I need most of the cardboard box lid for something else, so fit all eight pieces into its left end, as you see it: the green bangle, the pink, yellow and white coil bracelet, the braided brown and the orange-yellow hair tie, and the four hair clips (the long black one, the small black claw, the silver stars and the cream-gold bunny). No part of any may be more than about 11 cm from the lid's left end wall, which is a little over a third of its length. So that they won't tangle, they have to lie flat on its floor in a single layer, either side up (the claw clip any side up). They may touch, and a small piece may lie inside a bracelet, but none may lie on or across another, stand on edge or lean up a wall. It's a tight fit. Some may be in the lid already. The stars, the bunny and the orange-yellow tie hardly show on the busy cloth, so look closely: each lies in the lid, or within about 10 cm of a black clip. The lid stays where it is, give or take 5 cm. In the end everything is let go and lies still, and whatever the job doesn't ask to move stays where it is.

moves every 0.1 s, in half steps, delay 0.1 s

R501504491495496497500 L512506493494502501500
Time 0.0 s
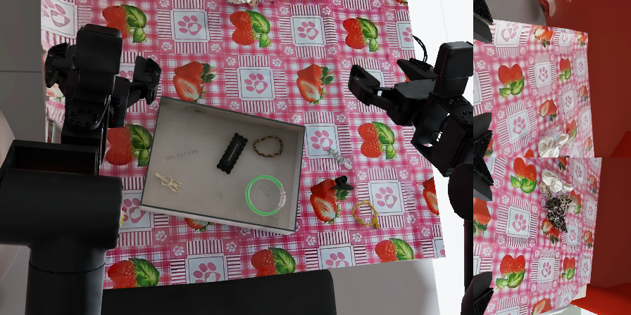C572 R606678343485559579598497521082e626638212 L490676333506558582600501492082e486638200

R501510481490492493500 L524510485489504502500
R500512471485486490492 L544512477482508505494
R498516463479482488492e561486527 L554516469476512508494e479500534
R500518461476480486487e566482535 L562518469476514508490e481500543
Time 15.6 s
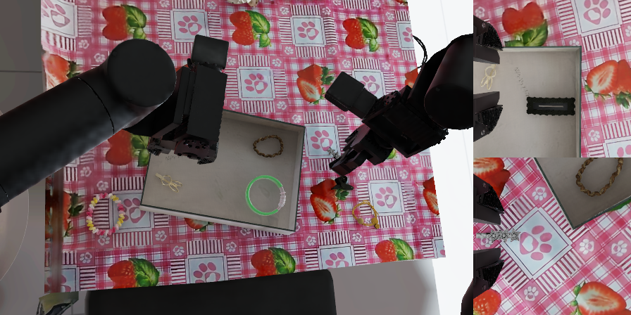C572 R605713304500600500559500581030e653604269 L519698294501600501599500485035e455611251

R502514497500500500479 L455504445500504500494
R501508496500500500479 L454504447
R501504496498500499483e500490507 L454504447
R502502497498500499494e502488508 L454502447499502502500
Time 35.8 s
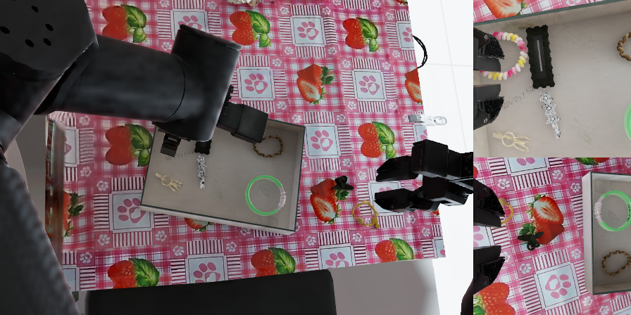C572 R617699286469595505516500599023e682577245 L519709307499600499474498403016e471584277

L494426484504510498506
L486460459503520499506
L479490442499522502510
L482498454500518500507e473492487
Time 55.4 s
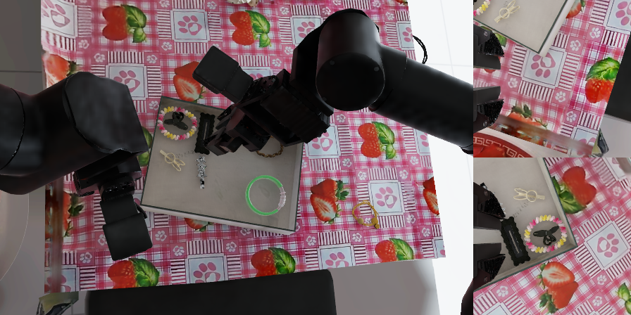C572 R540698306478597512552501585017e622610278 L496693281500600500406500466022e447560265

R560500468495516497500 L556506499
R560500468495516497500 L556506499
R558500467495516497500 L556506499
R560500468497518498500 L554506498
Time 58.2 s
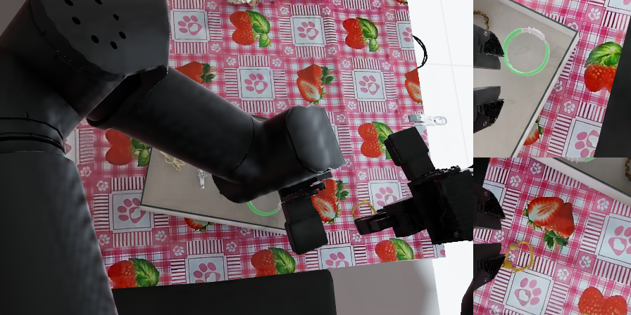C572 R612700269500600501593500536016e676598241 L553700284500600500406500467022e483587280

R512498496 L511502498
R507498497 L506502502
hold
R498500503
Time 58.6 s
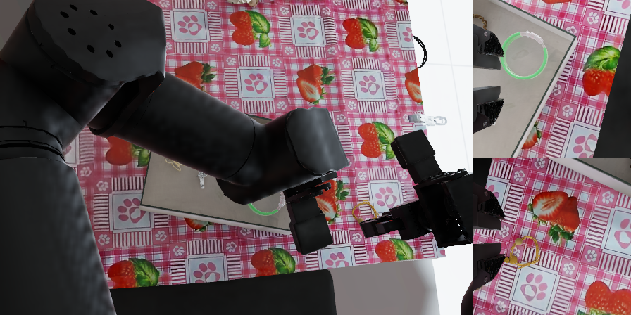C572 R614700268500600500594500535016e677596240 L555700284500600500406500467022e483589280

R498500503
hold
hold
hold
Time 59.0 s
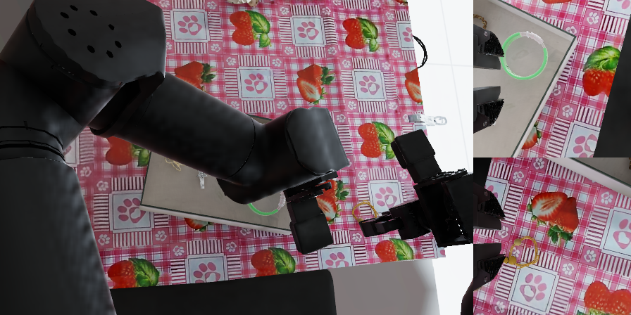C572 R614700269500600501594500535016e677596240 L555700284500600500406500467022e483590279

L503506488500494500500
L508514477500488500500
L512526467500486500500
L511532469500488500500e505548479
L508532474498490499500e500548476
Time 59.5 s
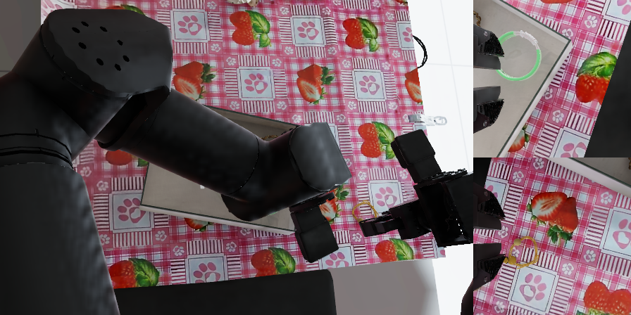C572 R614700269500600501594500535016e677596240 L556703280500600501409500459022e485594278

L503524481498490499500
L500520493
L501518498
L500518500
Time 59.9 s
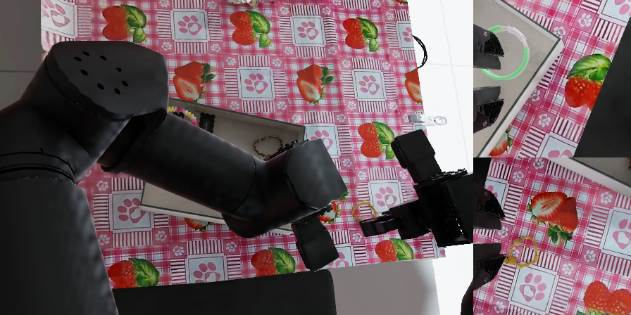C572 R614700269500600501594500535016e677596240 L557708277500600501411500455022e485601275

L498516499e495522487
L498516499e492524483
L499518497
L497514501
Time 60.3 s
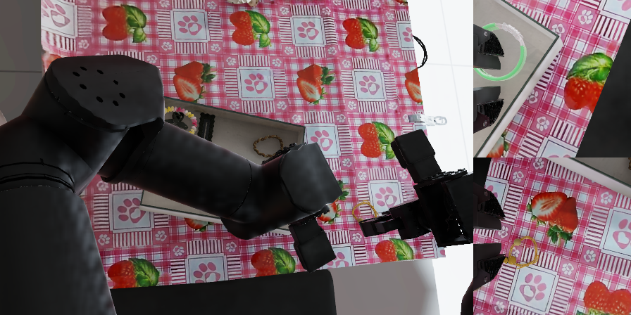C572 R614700269500600501594500535016e677596240 L557711277500600501411500455022e485604273

L499506502500500500479
L500502500500500500479
L500500500500500500485
hold
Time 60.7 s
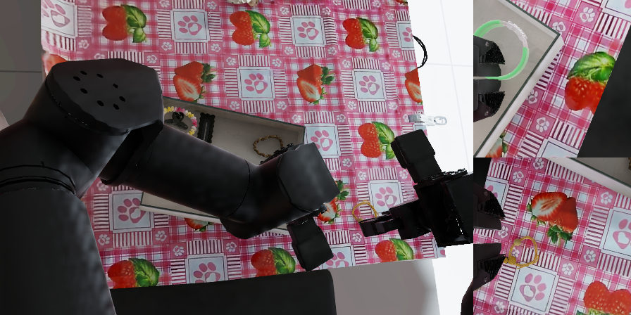C572 R614700269500600501594500535016e677596240 L557712277500600501411500455003e485605272

hold
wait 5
L500482500
L500466500
L489444505500498500498
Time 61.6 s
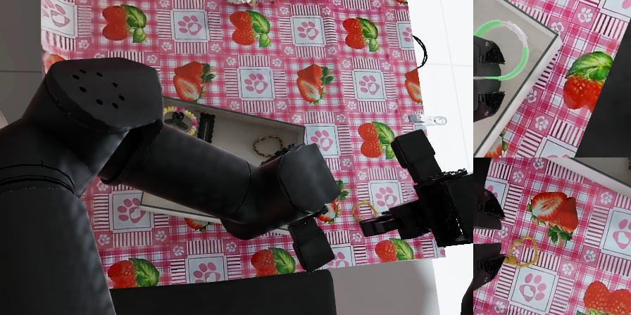C572 R614700269500600501594500535016e677596240 L557709277500600500411500455003e483603273

L477432509500494500498
L460452516501480498498e446490490
L449478519501470498498e442506478
L436498513500466500498
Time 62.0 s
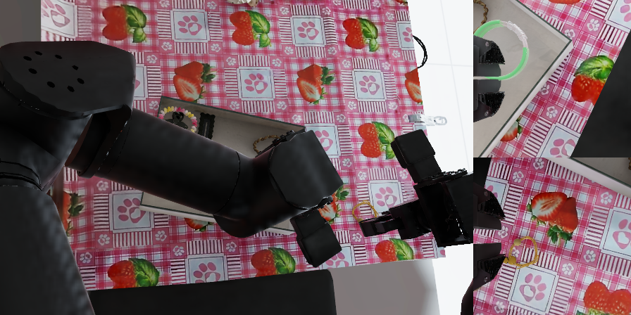C572 R614700269500600501594500535016e677596240 L552700279500600501415501447003e477600273

L437502511498468499498
L435506514498468499498
L435506514499468502498
L435506514499468502498
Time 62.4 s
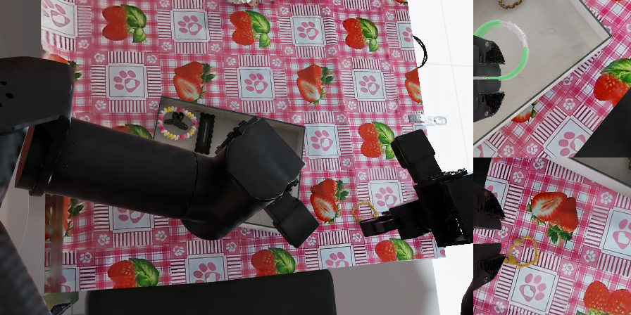C572 R614700269500600501594500535016e677596240 L537701283500600501431500427003e465601267

L438504514500468500498
L441504513500470500498
L450504510498474499498
L460504509498480499498
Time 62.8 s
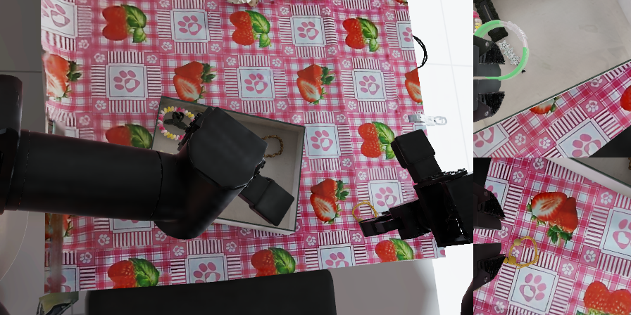C572 R614700269500600501594500535016e677596240 L526702286500600500447500415003e458601262

L478502504500488500498
L482502502500490500498
L479502503500490500498
L478502504500490500498
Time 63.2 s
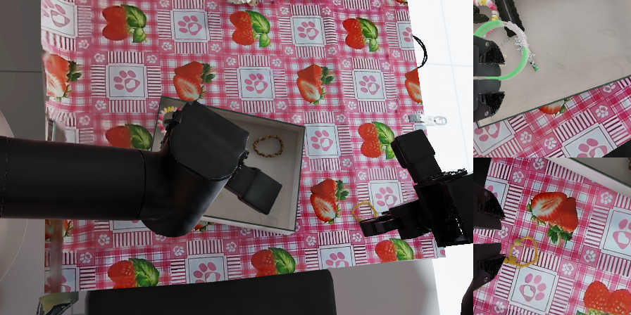C572 R614700269500600501594500535016e677596240 L522702287500600501453500412003e456602259

L483502503500492500498
L484502502500492500498
L482500502500492500498
L482500502498492499498
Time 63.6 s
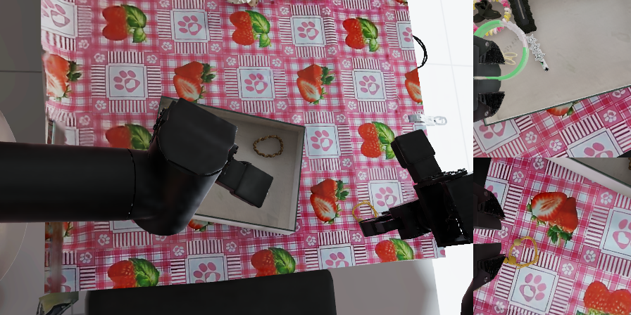C572 R614700269500600501594500535016e677596240 L519702287500600501458501409003e454602258

L486502503498492499498
L493502500
hold
hold
